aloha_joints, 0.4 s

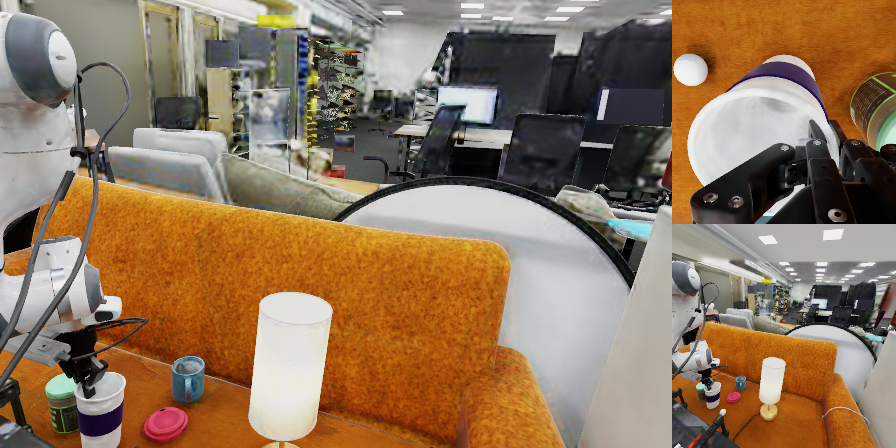R joints 33 59 -2 -120 -27 177 57, 384 248 133, -1 -9 -100, -1 100 -9, 9. Camera -55 -465 809, 87 35 -35, 40 -91 8
[0.571, 1.037, -0.029, -2.101, -0.469, 3.096, 0.987, 0.11]

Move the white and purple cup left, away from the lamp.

[0.575, 1.078, -0.033, -2.068, -0.468, 3.108, 0.990, 0.00]
